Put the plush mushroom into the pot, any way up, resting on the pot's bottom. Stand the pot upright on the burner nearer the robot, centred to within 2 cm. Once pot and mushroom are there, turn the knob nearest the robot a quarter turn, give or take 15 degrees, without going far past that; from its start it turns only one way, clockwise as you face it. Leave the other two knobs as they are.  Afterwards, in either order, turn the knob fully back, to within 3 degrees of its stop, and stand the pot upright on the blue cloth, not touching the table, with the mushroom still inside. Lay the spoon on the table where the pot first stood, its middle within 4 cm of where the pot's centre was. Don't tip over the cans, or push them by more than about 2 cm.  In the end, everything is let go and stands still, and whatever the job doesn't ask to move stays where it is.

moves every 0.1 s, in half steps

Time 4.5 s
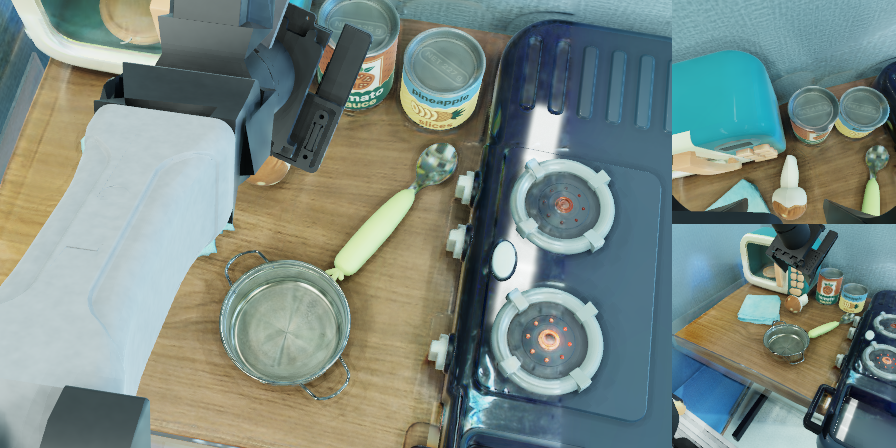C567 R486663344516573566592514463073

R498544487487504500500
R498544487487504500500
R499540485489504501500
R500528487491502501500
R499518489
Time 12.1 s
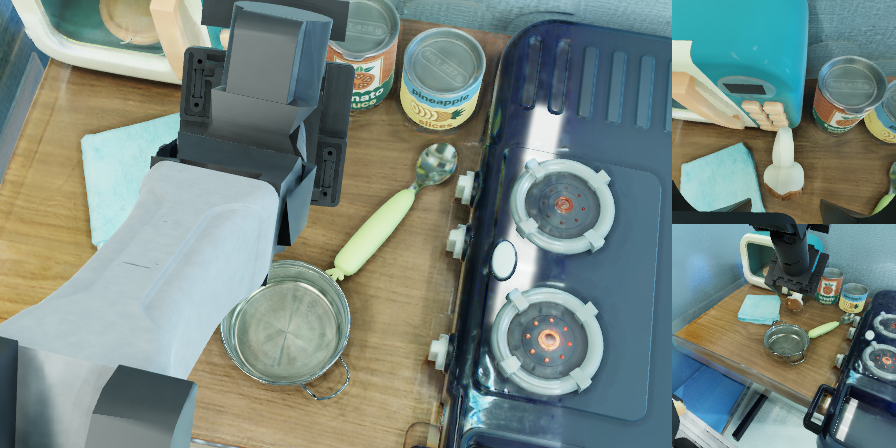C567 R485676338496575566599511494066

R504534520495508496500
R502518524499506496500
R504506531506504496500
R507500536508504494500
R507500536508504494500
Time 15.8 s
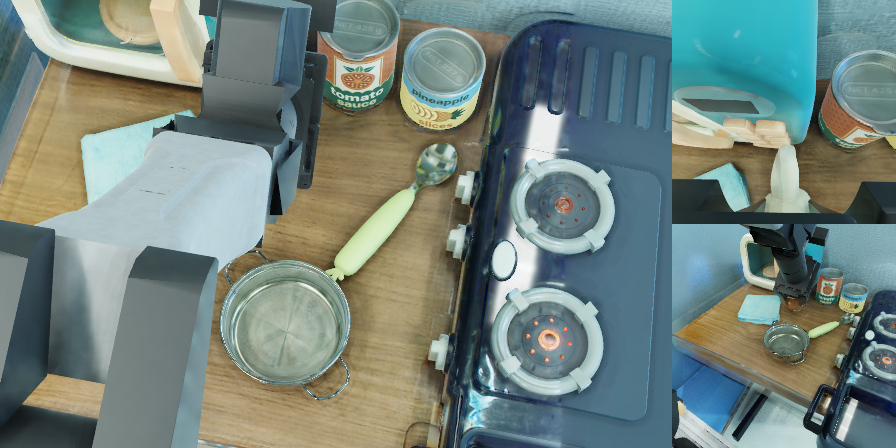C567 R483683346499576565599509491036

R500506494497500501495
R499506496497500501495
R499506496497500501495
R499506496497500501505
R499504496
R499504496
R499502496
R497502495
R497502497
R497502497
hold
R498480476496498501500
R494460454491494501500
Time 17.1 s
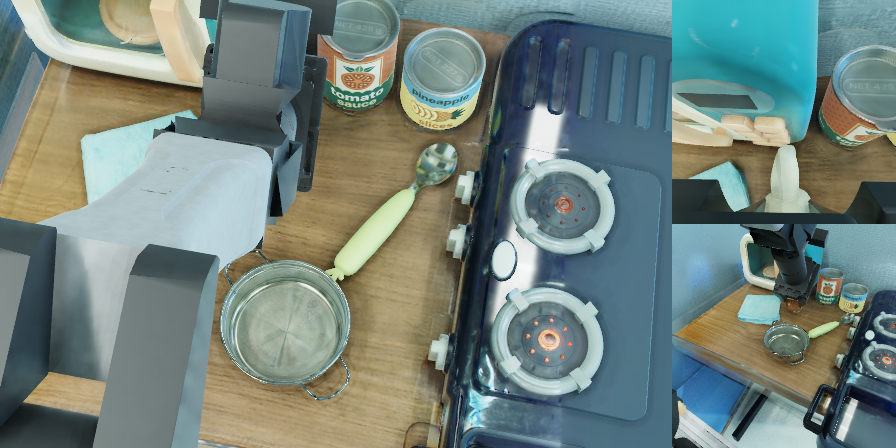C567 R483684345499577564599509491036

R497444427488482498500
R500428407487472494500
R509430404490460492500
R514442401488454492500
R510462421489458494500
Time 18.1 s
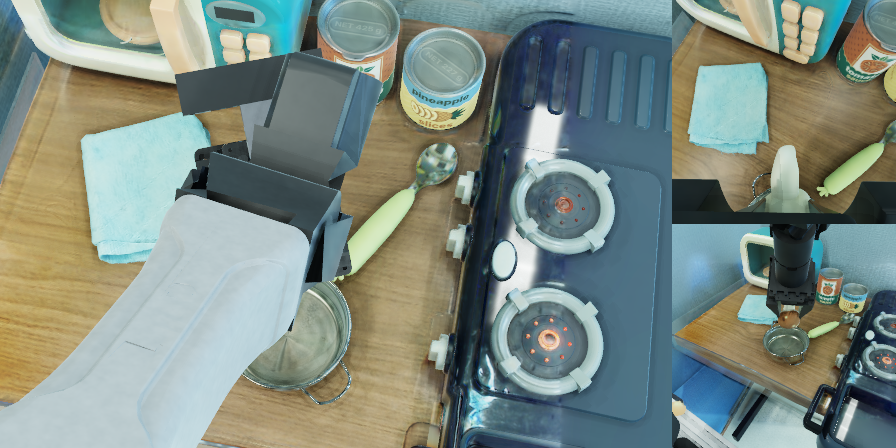C567 R488674316485587546597503526036

R502468444497468497500
R503468453499472497500
R502468463501478498500
R501470471503482499500
R504470476505486497500
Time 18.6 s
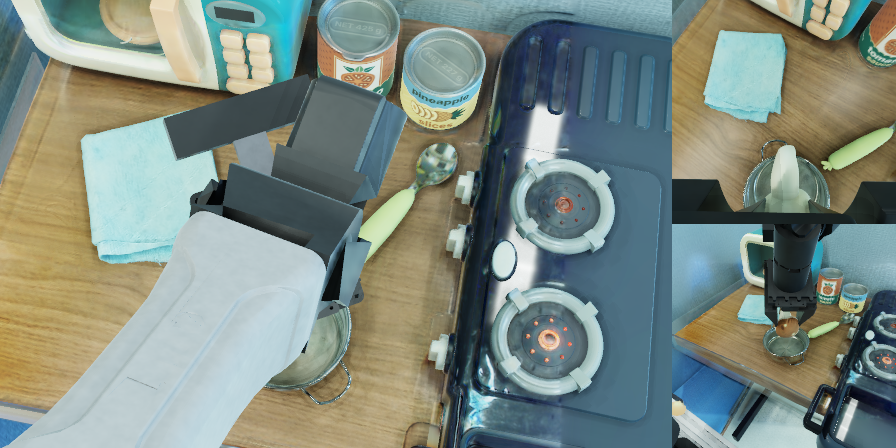C567 R489673308481590539593504538036

R506468481507488498500
R506468483507490498500
R506468483507490498500
R505468485507492498500
R503470491509494499500
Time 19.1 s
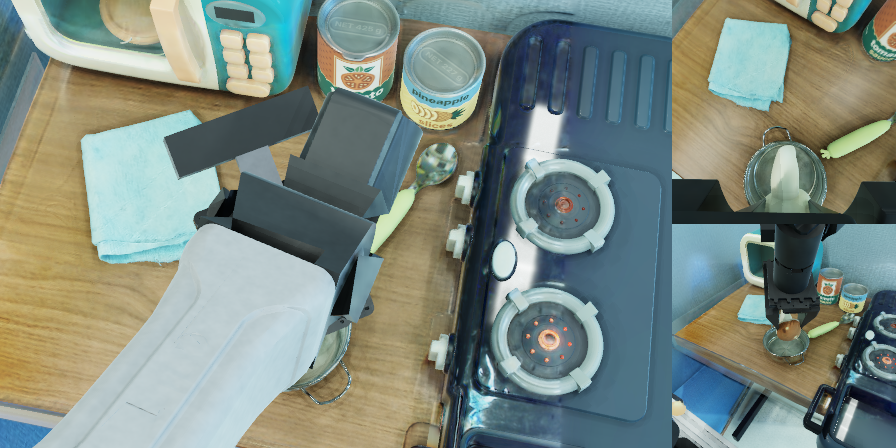C567 R491672305481591538591503541036

R499472496508494501500
R498474499508494501500
R496476499508496501500
R497476501508496501500
R497474501508498501500
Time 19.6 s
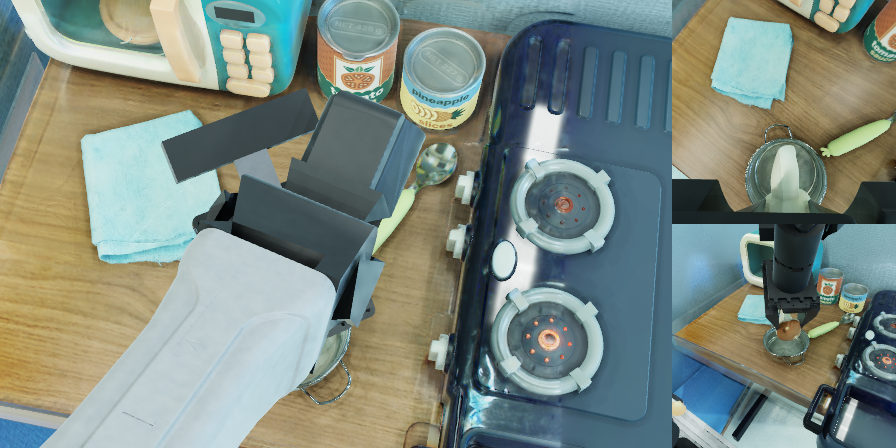C567 R491671304480590538591502542036

R499478502508498501500
R499484502506498500500
R501492503
hold
hold
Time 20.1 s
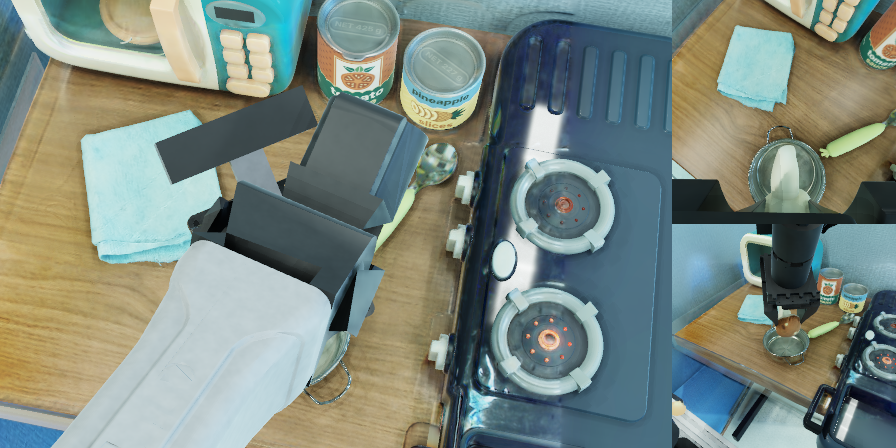C567 R491669304479589540590501543036

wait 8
R504514506503500499500
R508532507505500497500
R508546507
R505558504
R502548507
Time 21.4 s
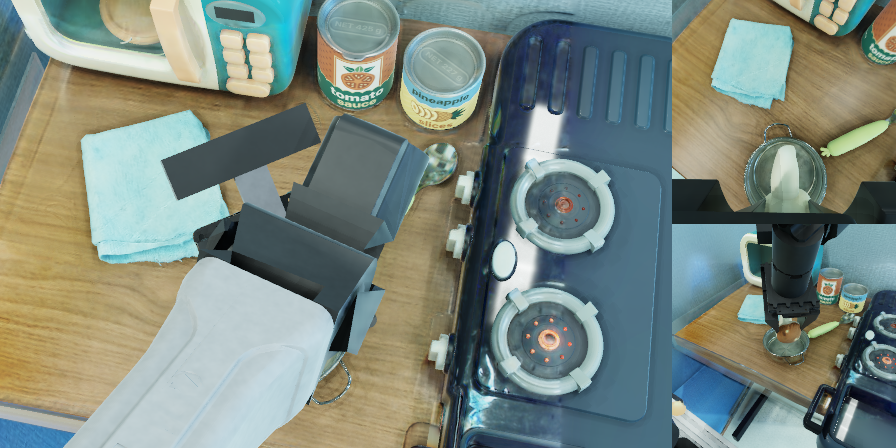C567 R491673304480589541590500543036

R503546509
R503542509
R502542507
R501540504498500499500
R499538502
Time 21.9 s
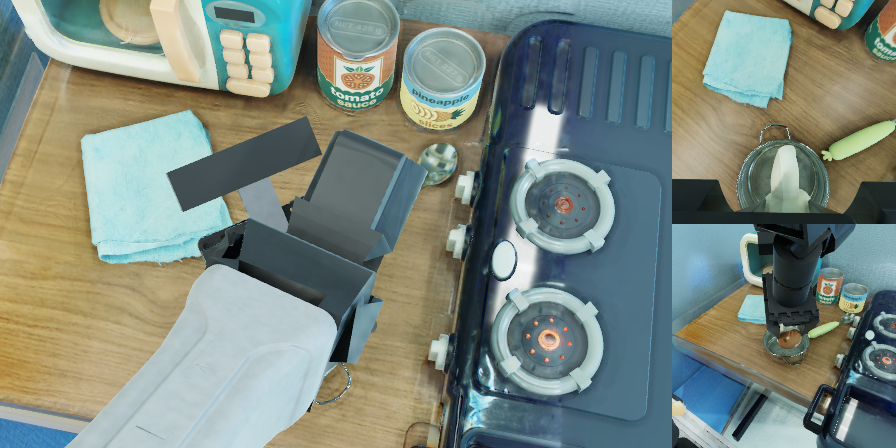C567 R492677305480588542590499543036

R499538497497500501500
R496540494
R496538494495500503500
R497532495
R499526497
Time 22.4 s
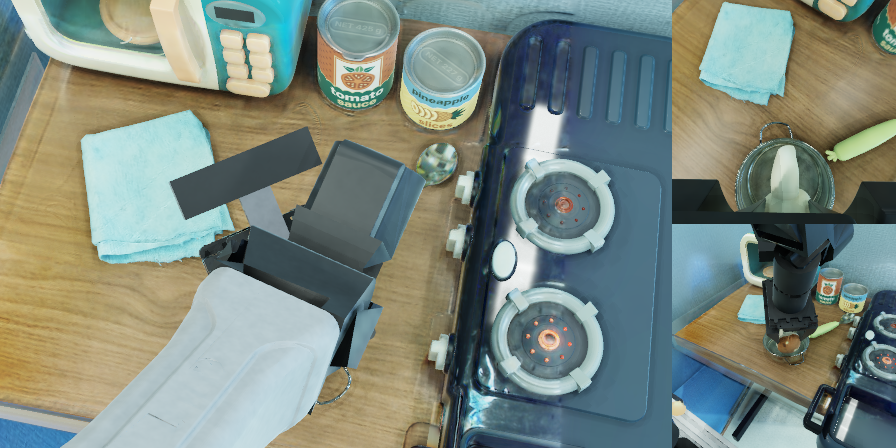C567 R492680304480589541590500543036

R498524499
R498522499
R499524497
R497520497
R499512497
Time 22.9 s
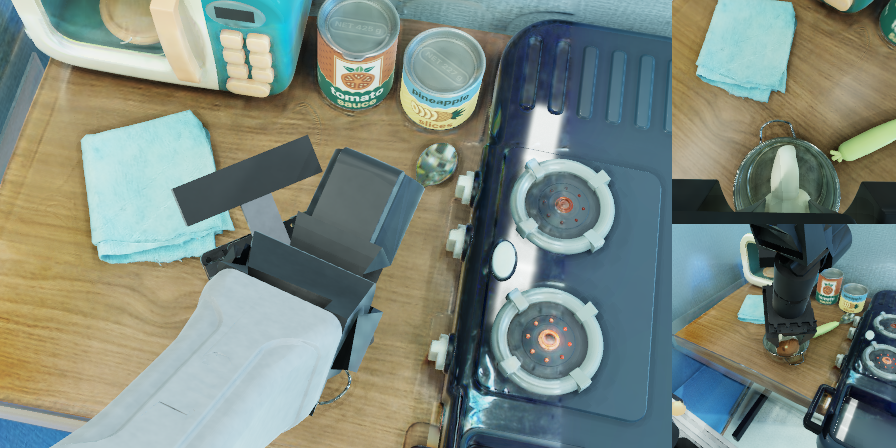C567 R491682303479589540590502543036

hold
R501500504
hold
hold
hold
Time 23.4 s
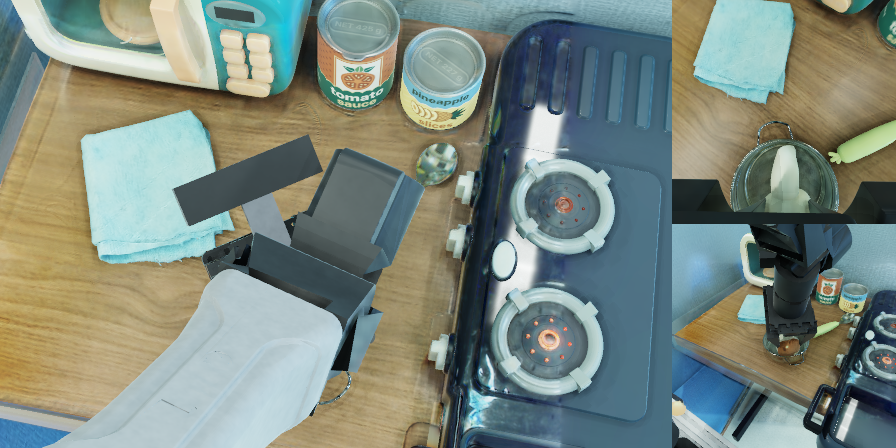C567 R492683304480589541590501543036

hold
R499500497498500499517
R499500497498500499517
R499500497498500499511
hold
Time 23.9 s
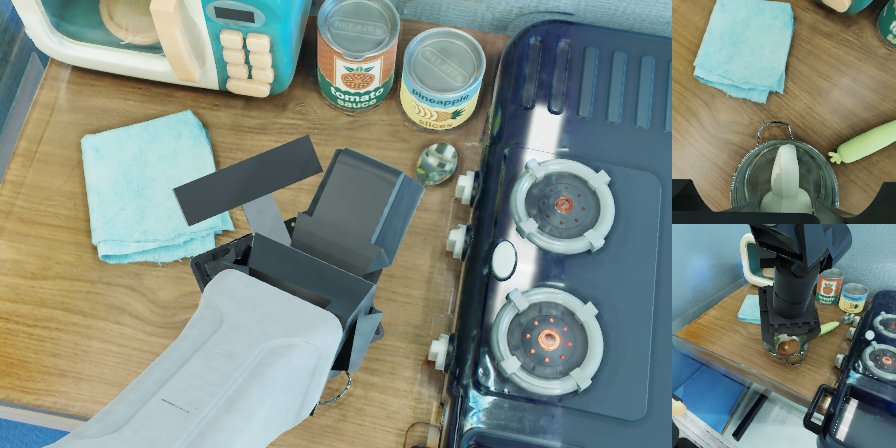C567 R492683304480589541590501543053

hold
hold
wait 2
R498486493496500501500
R494472485493500502500
R496456486493502502500
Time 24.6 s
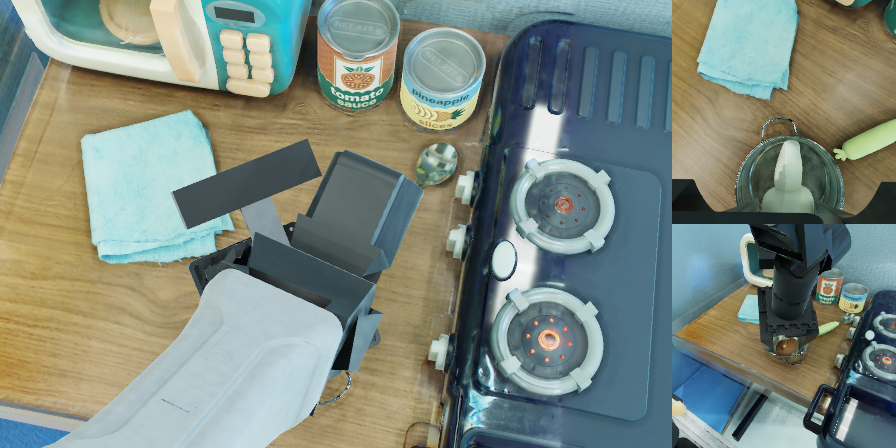C567 R491683302478590538590504543052

R503440492496506499500
R501422503499514489495
R497414503498524480495
R475428504494530473490
R464446501493532470492
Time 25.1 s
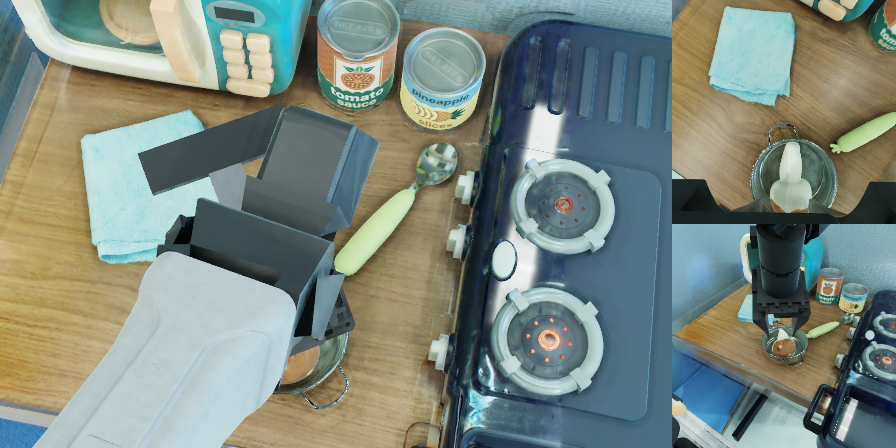C567 R487673303487592536593499538039

R463464496493534470495
R485472493497530478500
R495472496499524483490
R496472501501518485495
R491472503502512488495
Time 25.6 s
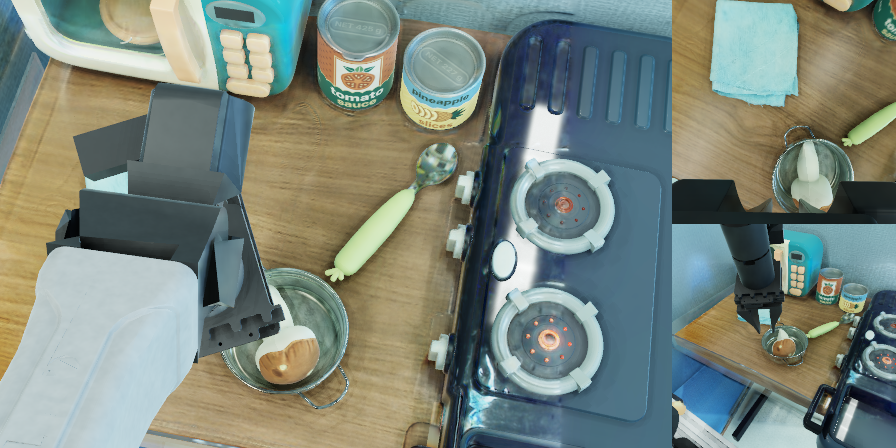C567 R481673302500595531595490529029

R485472508504506489500
R488470511505506491495
R490470511505506491500
R489470513505506491500
R489472513505506491500
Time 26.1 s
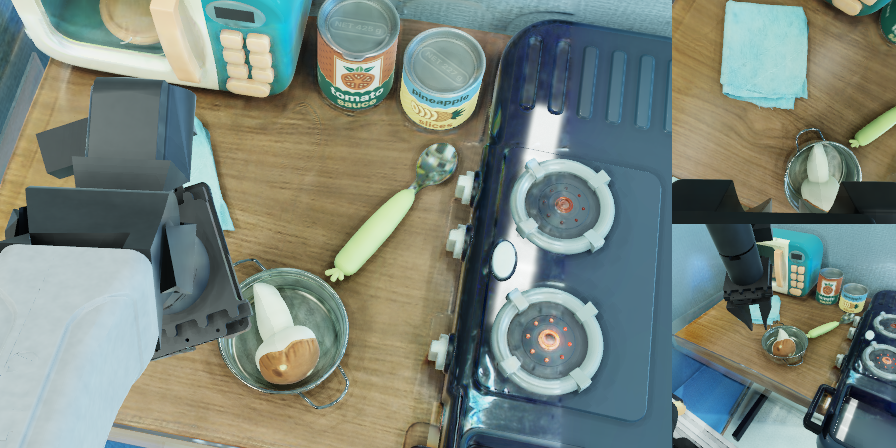C567 R477672302504595530595487529026

R494476511504506493500
R499478508504506495500
R504480508503504497500
R504480508
R503480509
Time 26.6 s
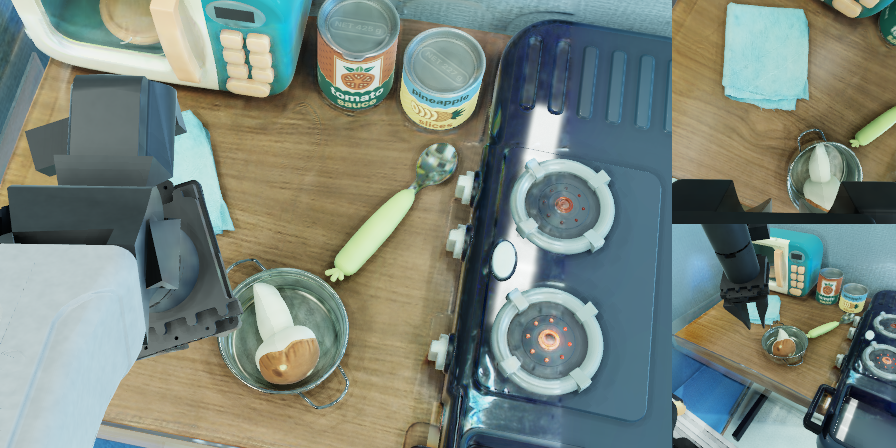C567 R476671302505595530595486528026

R503480509
R503482509
R503488503
R501494498
hold
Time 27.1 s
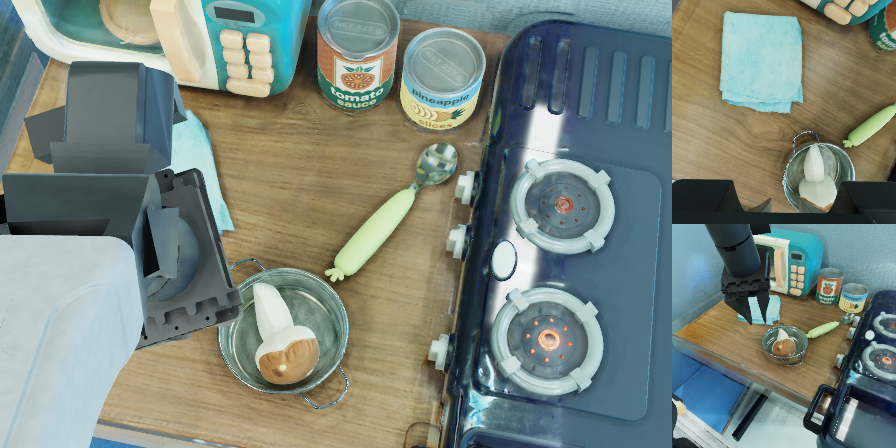C567 R477669303507595531595484527026

hold
hold
R499498502
R499498504
R499498504
R499498502
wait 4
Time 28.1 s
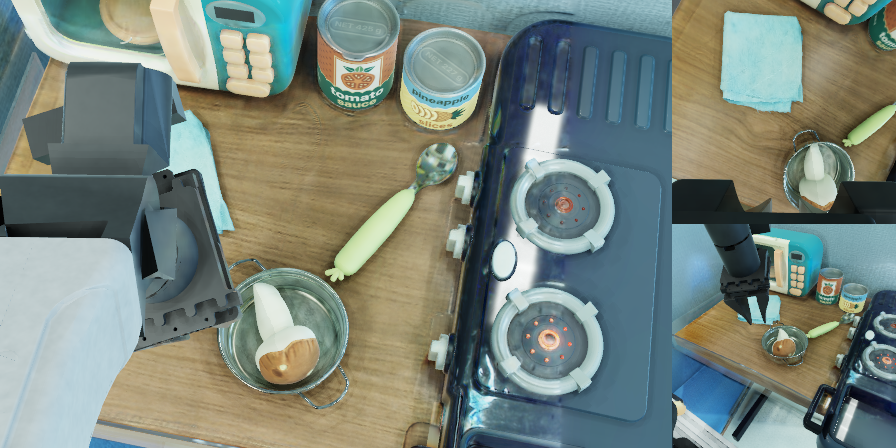C567 R476669303507595531595484527026

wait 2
R499506508502518501500
R498510512502534501500
R499516516502542501500
R499520523500544500500
R502530526502532501500
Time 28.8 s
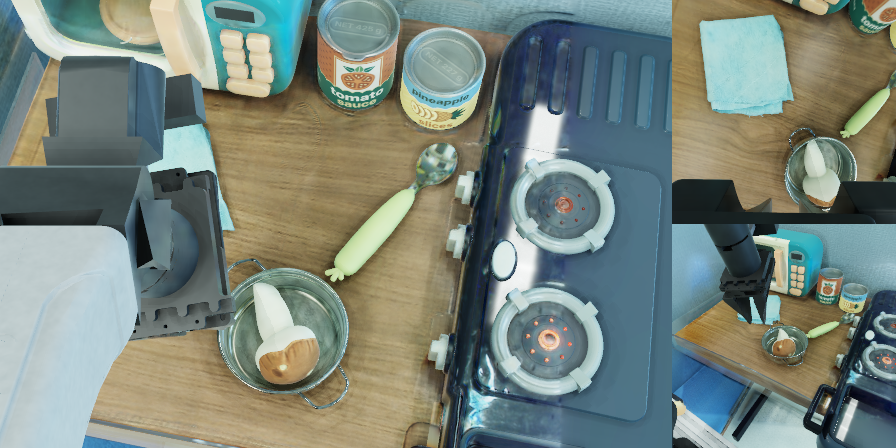C567 R476670304512595530598485509026

R503536528504520499500
R506546525504510499500
R509558518503506499500
R509558505
R510560495494502498500
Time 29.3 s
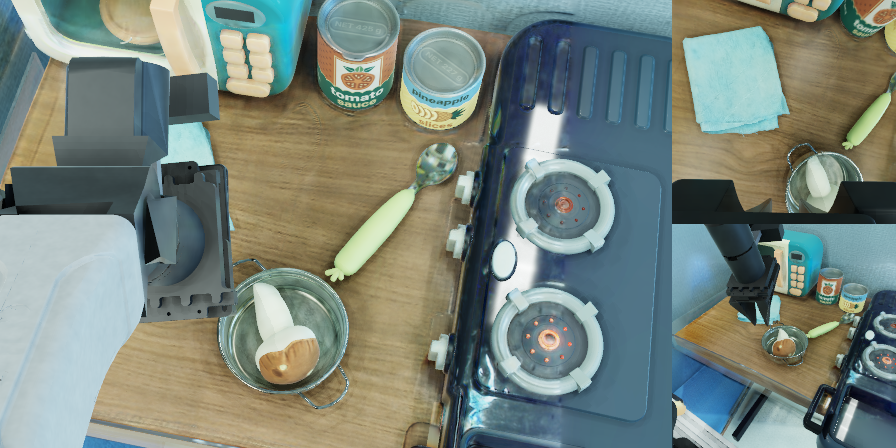C567 R476674308514593533599484504026

R510554495494502498500
R510552495494502498500
R511552491492502499500
R512550489492502499500
R513548487492502499500
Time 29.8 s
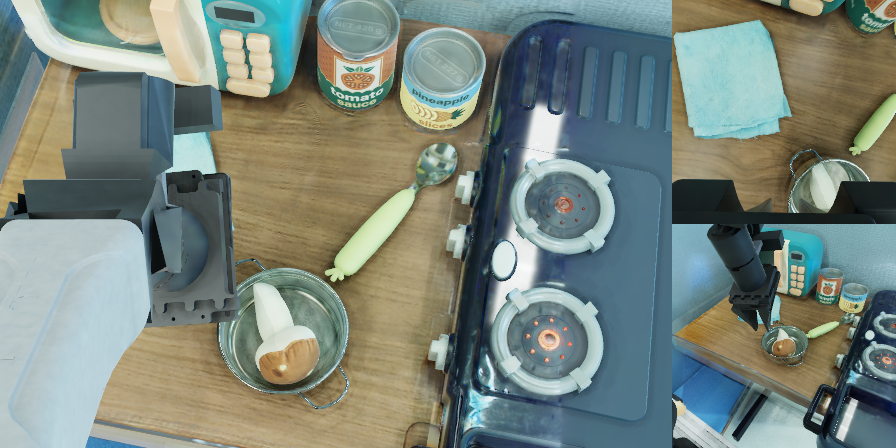C567 R476679308514593534599484504026

R513544485492502499500
R514544484490502499500
R513544481490502499500
R513542481490502499500
R513538481490502499500
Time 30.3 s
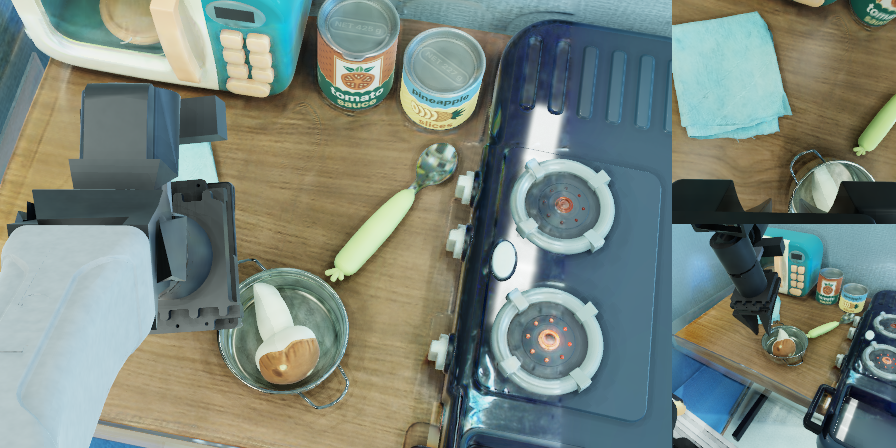C567 R477681308514593533599484503026

R512534483490502499500
R511532485490502499500
R512530483490502499500
R511530485490502499500
R510526484492500499500
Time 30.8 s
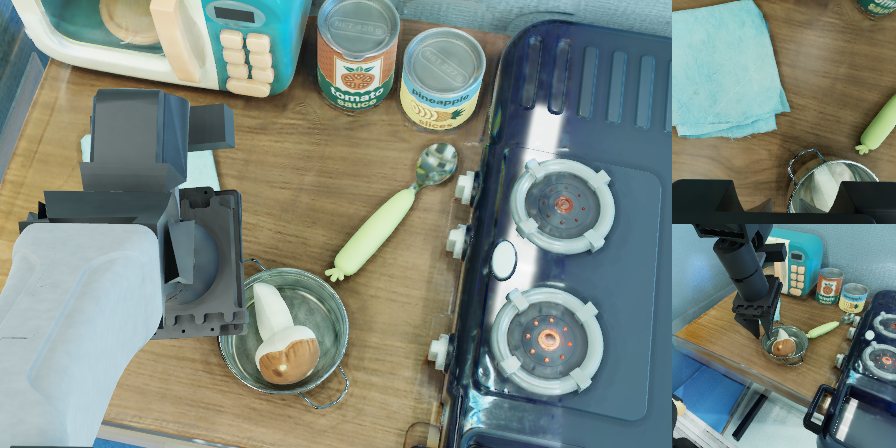C567 R478684307514594530599484502026

R506516489
R503506497
hold
R499498504
hold
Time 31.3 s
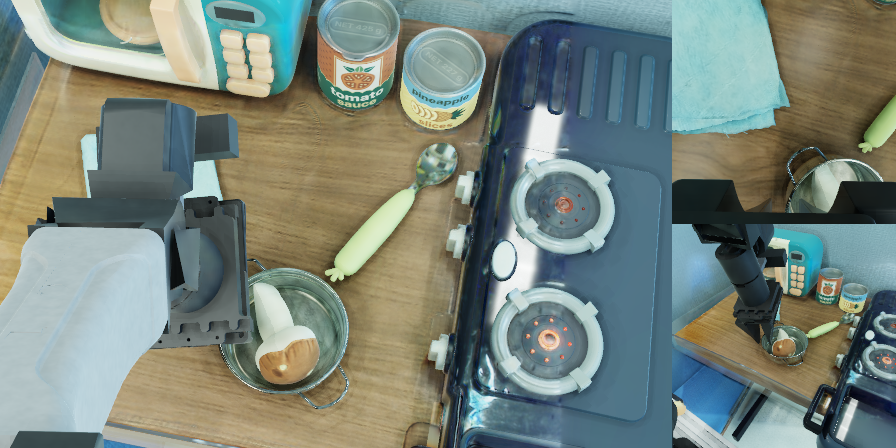C567 R478685306515594529599484503026

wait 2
R500500500500500500492
R500500500500500500492
R500500500500500500486
R500500500500500500489
R500500500500500500491
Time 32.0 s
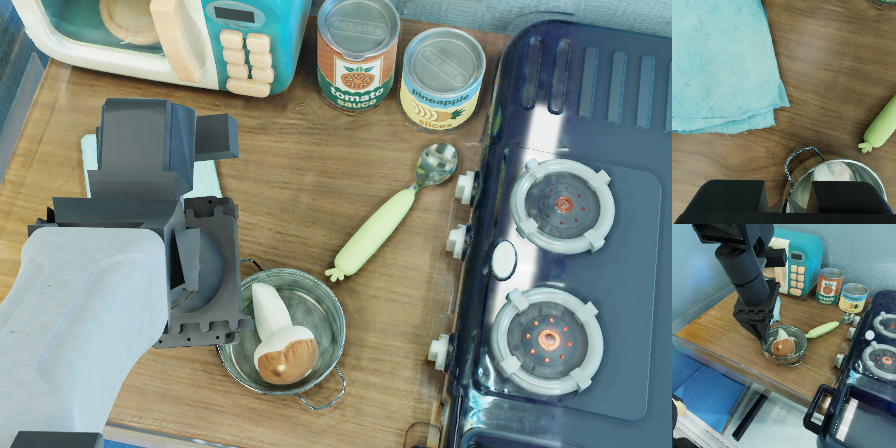C567 R478685306515594529599484503006

R498500499500500500495
R498500499500500500495
R500500500500500500495
R499478489496500501495
R499458477489500501495
R499424478491500501495
R499392485
R499382508506500500495
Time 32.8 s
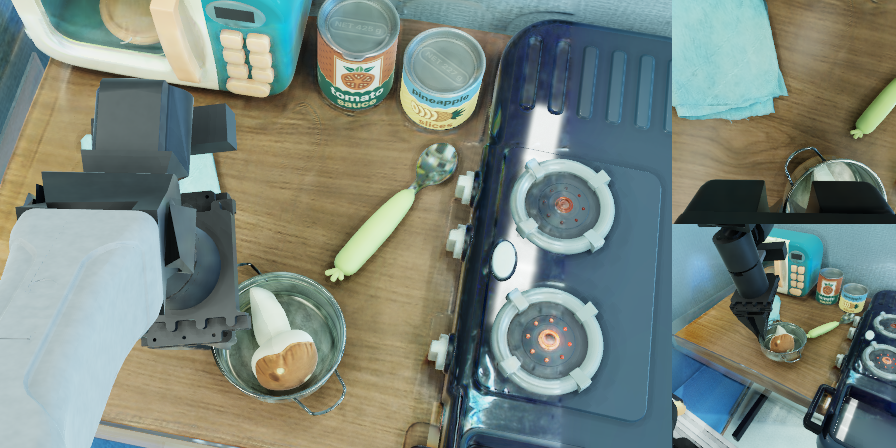C567 R478678304515596525599484504006

R499388516513500500495
R498426506508502501495
R499456491
R498472487
R499472491
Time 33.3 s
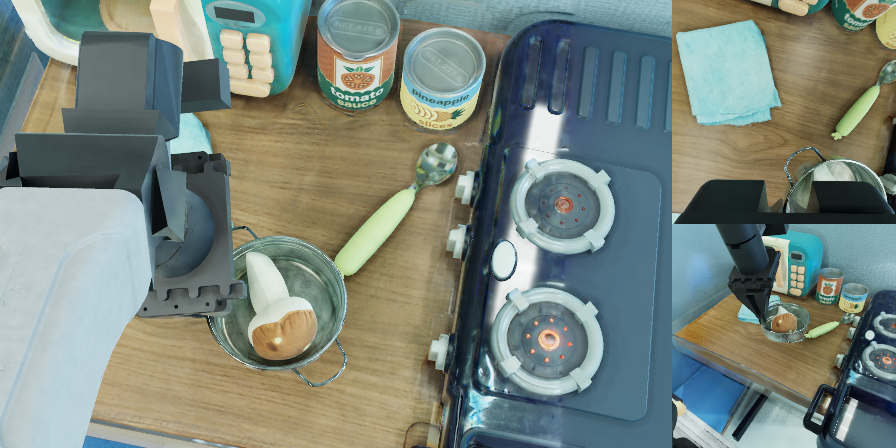C567 R478670306515595528599484504006

R499472496
R499472497
R499472502
R500478506
R498488506
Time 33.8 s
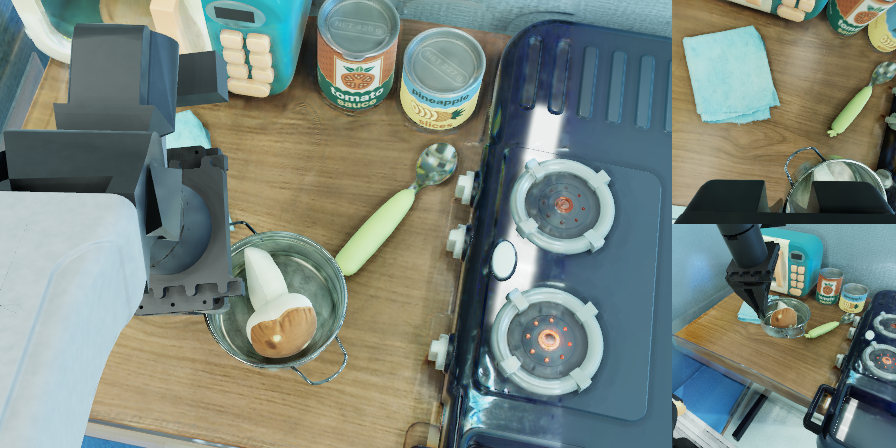C567 R478666306515594530599484503006

R500498500
R499504497
hold
hold
hold
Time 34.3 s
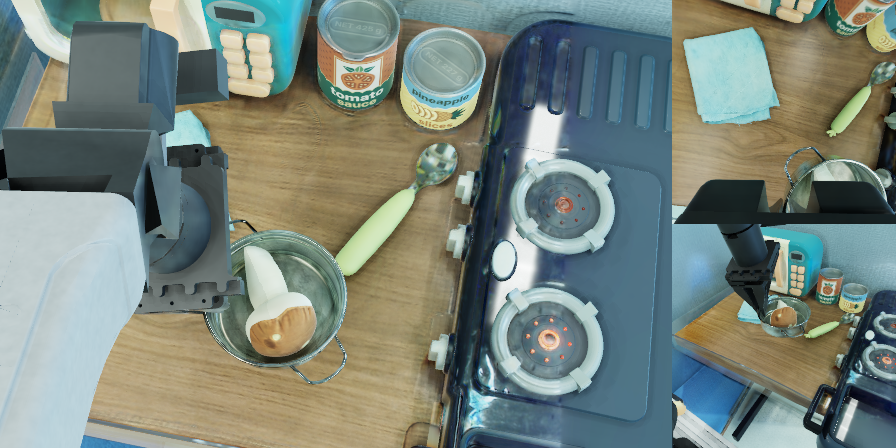C567 R478666306515594529599484503006

R527500494498484499495
R552498490498468499495
R577496486498454499495
R582496481500446500495
R558502484500446500495
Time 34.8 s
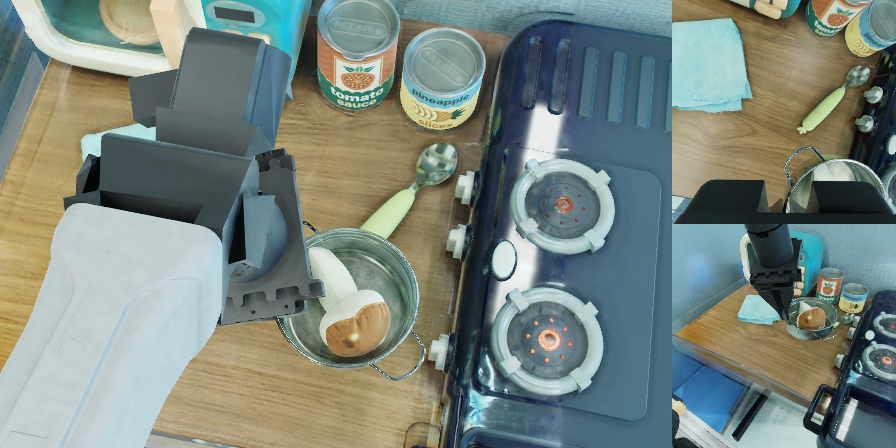C567 R492663304513594532597482514006

R554508484497442501495
R554510484497438501495
R549512485497446503495
R556510483497446503495
R557506488497440503495
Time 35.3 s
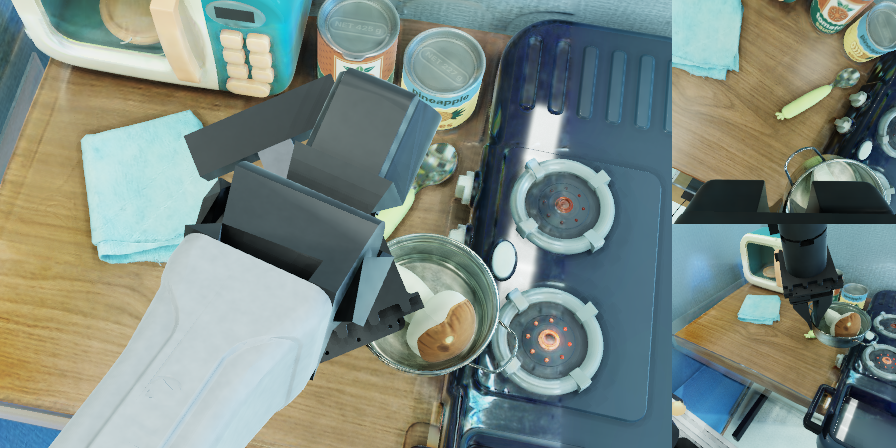C567 R505663299505594533591482538006

R551504494497446503495
R558504498499444502495
R559506499499440504495
R551510498498448506495
R558508498499446504495
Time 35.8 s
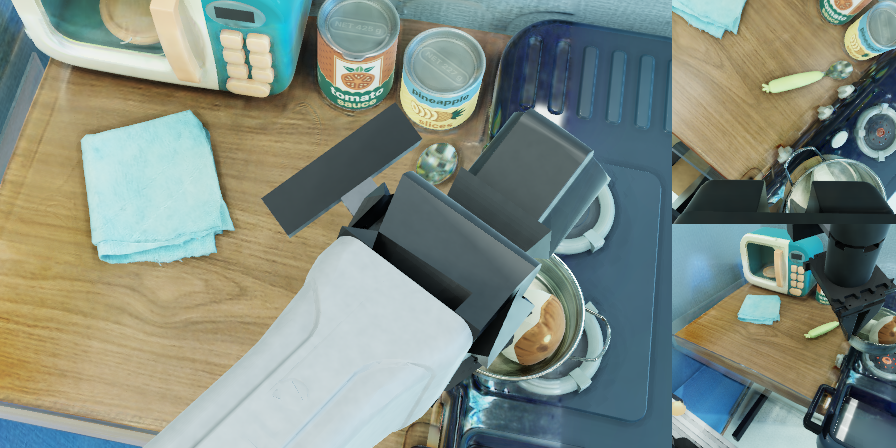C567 R520661296498594533579481558006

R553508499499444504495
R551510500500448506495
R543522498500456506495
R528532499499462508495
R518536502499470508495
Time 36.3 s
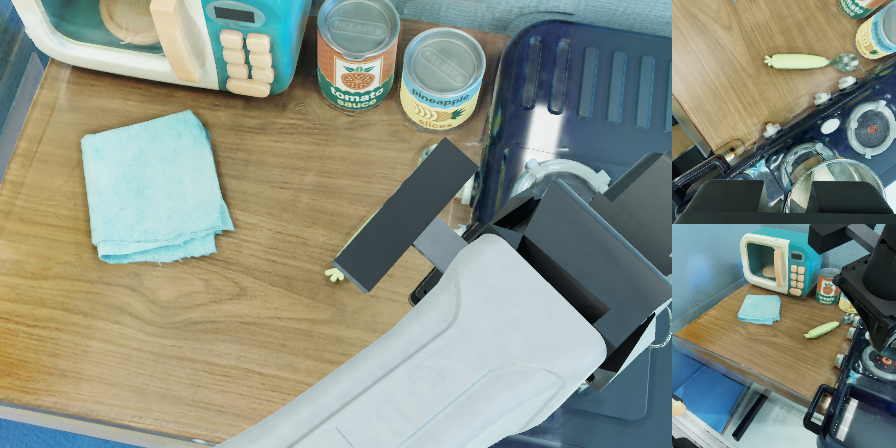C567 R531662294491595530565482574006

R508538507500478506495
R502536511503484505495
R500534513503488505495
R498538512503490505495
R498544512502492507495
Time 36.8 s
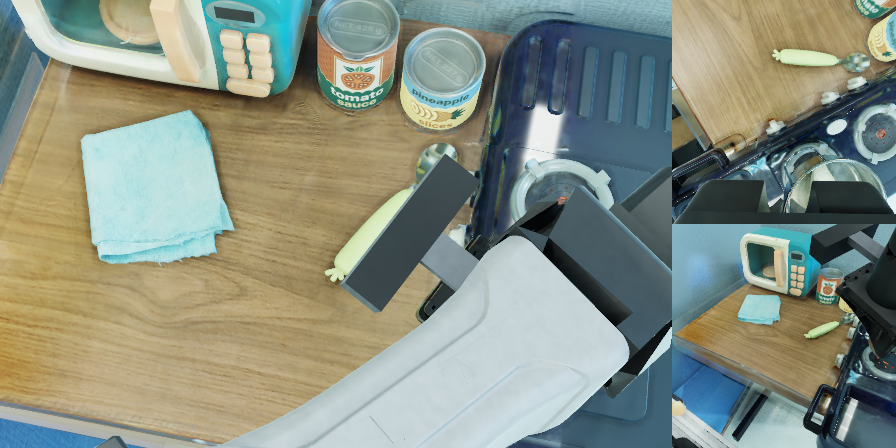C567 R532664293489595529560483578006

R498548512503494505495
R498552512503494505495
R497548509504494506495
R498540512504494506495
R500534513504494506495
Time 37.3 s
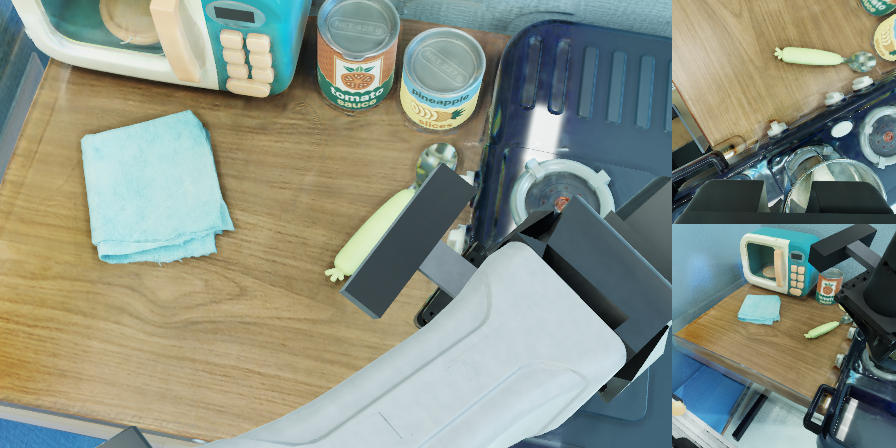C567 R531666293489595529560484578006

R500532513504494506495
R499532510503494505495
R499532510503496505495
R499528508503496505495
R498518506
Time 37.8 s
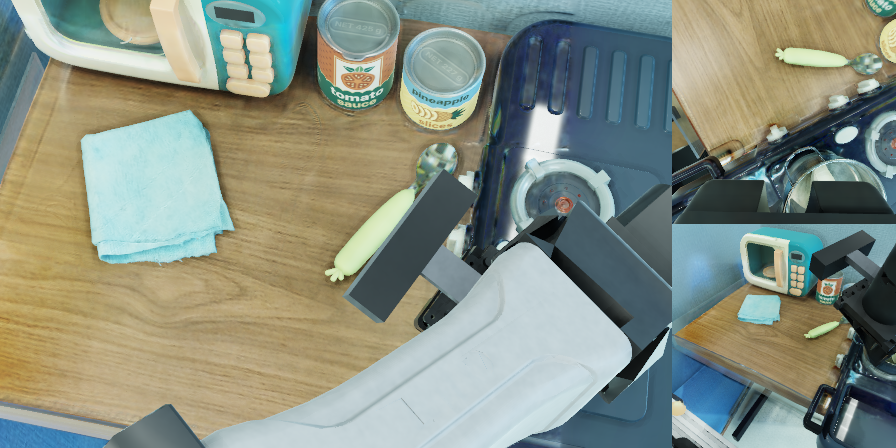C567 R531670294486595529559484579006

R501506504
hold
hold
hold
hold
R499500497498500499523
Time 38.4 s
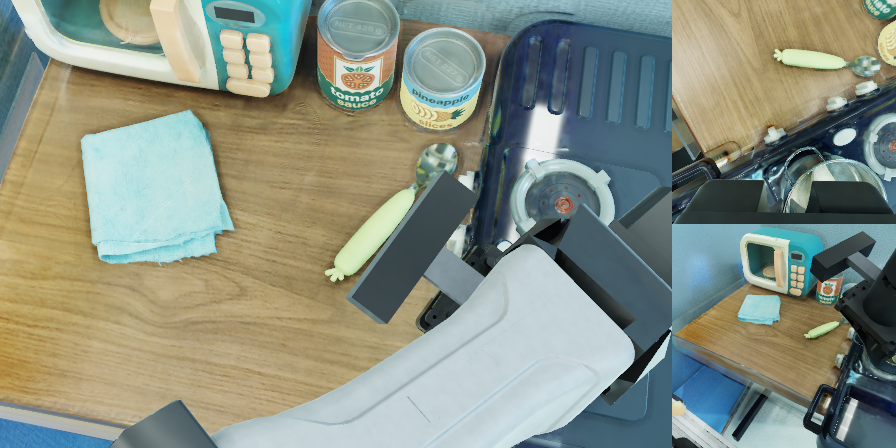C567 R532670295486594530559483579006

R499500497498500499523
R499502497498500499520
hold
hold
hold
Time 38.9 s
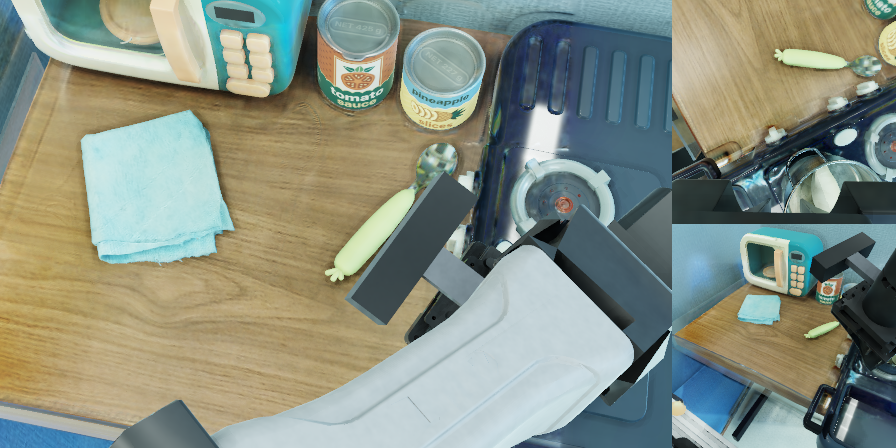C567 R531670295485594530559484579028

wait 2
R494486494497500501500
R489474488
R485460487497500503500
R484448484
R489424484497502501500
R494404485
R492404491493498489500
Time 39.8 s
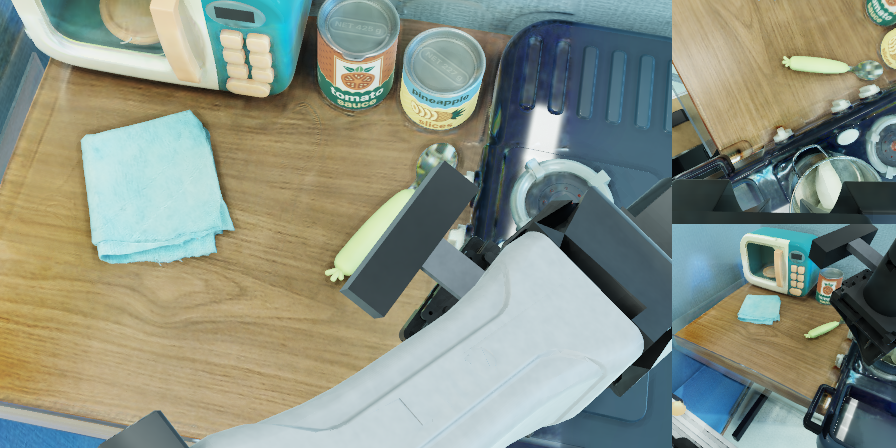C567 R530665293483595528559487580028

R489416494486494485500
R479446499473488480500
R472468509465484478500
R468482514460482476506
R472490514458484475506
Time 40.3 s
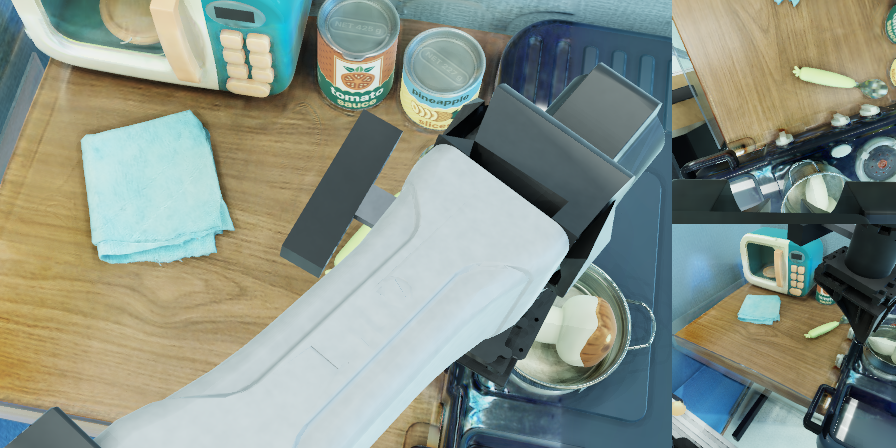C567 R524659298491599513546493588031

R478498514456484475506
R478502514455484476500
R480502514456484475500
R482500515456482473500
R489502513458482473506
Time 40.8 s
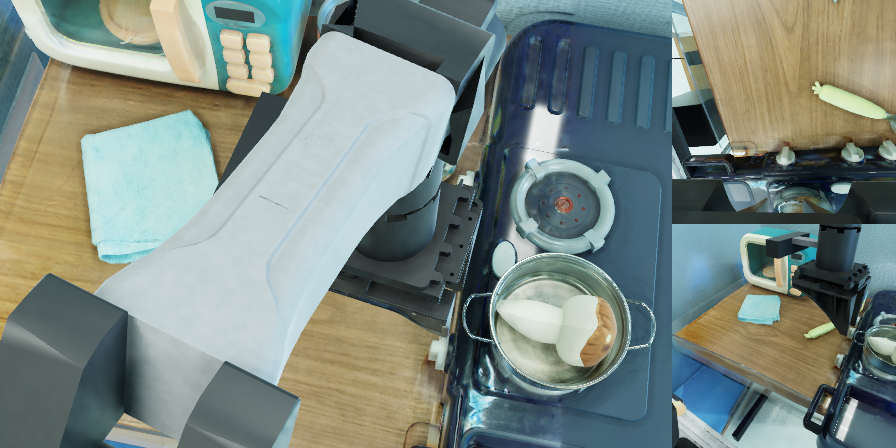C567 R518664305504599488531511595035

R494504511458482473506
R502508507461482472506
R507506504465482473500
R508500501470486477500
R510496501477490482500
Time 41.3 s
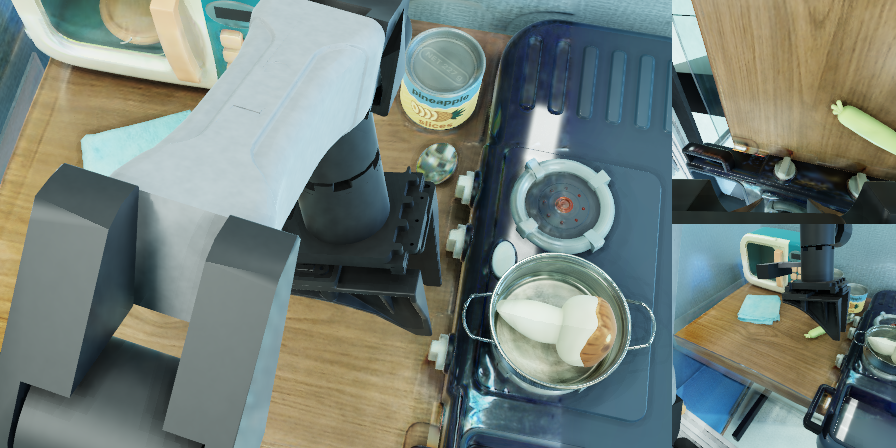C567 R516670306518593468520529594041

R510494501484492486500
R506494500485494489500
R504496501487494489500
R501500503486494491500
R501500503486494491500
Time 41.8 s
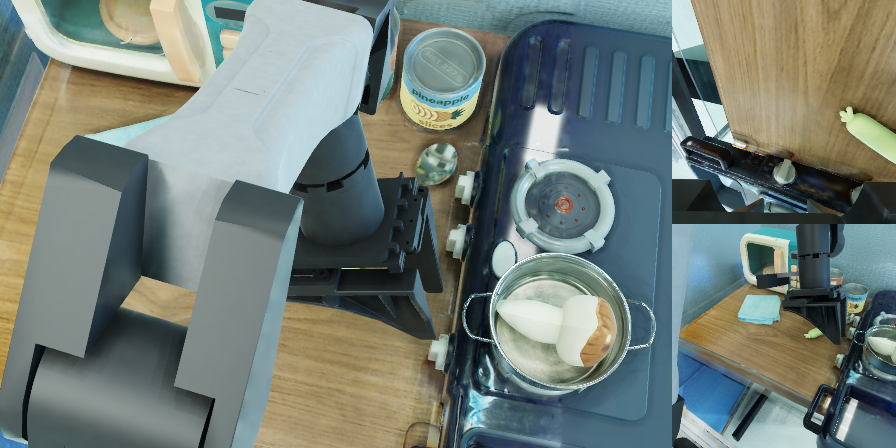C567 R516673306523589462518535592041

R501494503490496492500
R503488503494496494500
R503484503496498494500
R501484503496498494500
R501484503496498494500
